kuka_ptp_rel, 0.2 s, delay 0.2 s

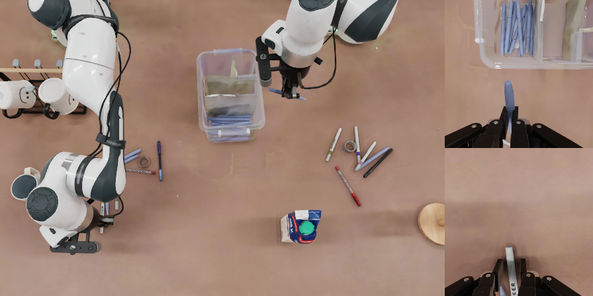R joints -130 -74 120 -71 64 111 -10, 718 -354 13, -1 -1 -100, -2 -100 1, 26. L joints -29 -4 -12 -131 0 127 46, 392 203 239, 0 0 -100, -100 -6 0, 8. Camera 860 38 1059, -35 -1 -94, 1 100 -2

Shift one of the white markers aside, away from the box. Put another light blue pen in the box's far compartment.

R: PTP_REL {A1 3.30, A2 4.28, A3 -3.31, A4 -3.65, A5 -1.55, A6 -2.92, A7 -4.25}
R: GRIP(25.5)
L: PTP_REL {A1 0.03, A2 0.10, A3 0.04, A4 0.06, A5 -0.03, A6 -0.01, A7 0.12}
L: GRIP(0.2)
